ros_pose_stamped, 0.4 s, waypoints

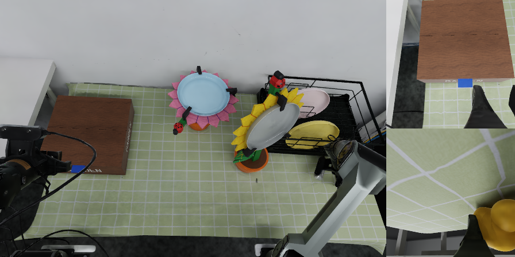R 250 -652 24, -33 -56 -76, 86 -51 1, 44. L 236 297 300, 58 1 -81, -4 -100 -4, 29. Camera 5 -2 893, 47 -7 -88, -1 -100 8
right_pose: {position: {x: 0.2504, y: -0.6525, z: 0.0244}, orientation: {x: 0.816, y: 0.463, z: -0.298, w: 0.174}}
right_gripper: {position: 0.0442}
left_pose: {position: {x: 0.2362, y: 0.2972, z: 0.3004}, orientation: {x: -0.952, y: 0.024, z: -0.304, w: 0.012}}
left_gripper: {position: 0.0289}

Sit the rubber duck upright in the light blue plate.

right_pose: {position: {x: 0.2494, y: -0.6515, z: 0.0250}, orientation: {x: 0.817, y: 0.463, z: -0.298, w: 0.171}}
right_gripper: {position: 0.0326}
left_pose: {position: {x: 0.2362, y: 0.2975, z: 0.3010}, orientation: {x: -0.952, y: 0.024, z: -0.306, w: 0.013}}
left_gripper: {position: 0.0298}
